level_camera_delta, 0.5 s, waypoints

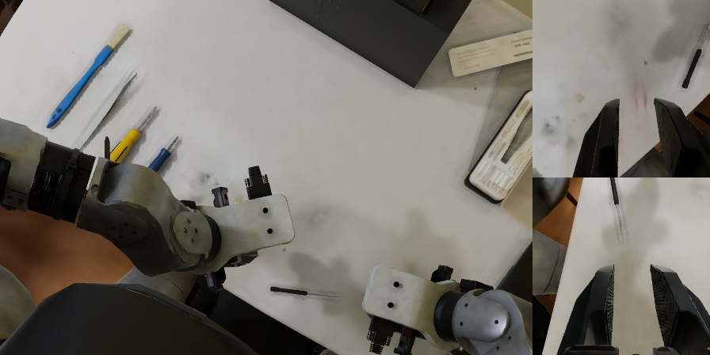R 122 788 8, -54 83 15, 30 2 95, 24. L -16 780 75, 42 90 9, 23 -1 -97, 24. Camera 845, 0 98 18, 100 0 0

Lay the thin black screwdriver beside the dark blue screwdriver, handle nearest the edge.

R531499501502509501501 L527499466500526503499
